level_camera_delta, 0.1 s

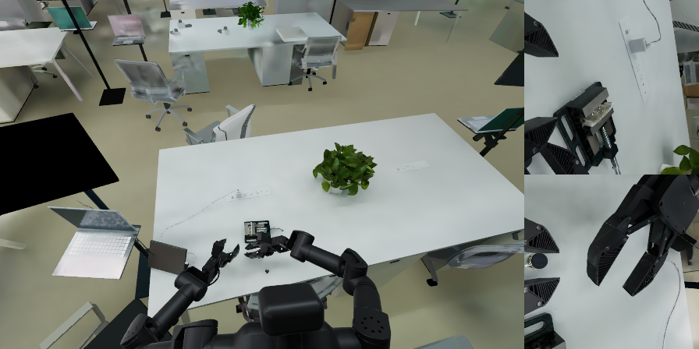R -55 1252 528, -78 62 7, 8 -1 100, 30. L -140 1229 559, 35 47 81, 92 0 -40, 71. Camera 1301, 1 76 65, 100 -2 0

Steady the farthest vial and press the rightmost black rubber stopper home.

R506511496499500497485 L525483528496500502501
